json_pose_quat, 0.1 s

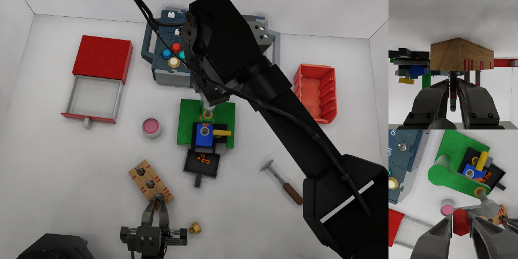R 404 16 271, 0 0 -100, -91 -42 0, 18. L 182 97 62, 93 5 -35, -5 100 0, 10. Camera 154 16 774, 29 1 -96, 9 -100 1
{"right": {"position": [0.404, 0.016, 0.271], "rotation": [0.001, 0.842, -0.539, 0.000], "gripper": 0.018}, "left": {"position": [0.182, 0.097, 0.062], "rotation": [0.569, -0.022, 0.822, 0.013], "gripper": 0.010}}

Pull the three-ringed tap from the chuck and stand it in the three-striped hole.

{"right": {"position": [0.405, 0.015, 0.270], "rotation": [-0.002, 0.843, -0.537, 0.000], "gripper": 0.000}, "left": {"position": [0.182, 0.097, 0.058], "rotation": [0.567, -0.027, 0.823, 0.015], "gripper": 0.000}}
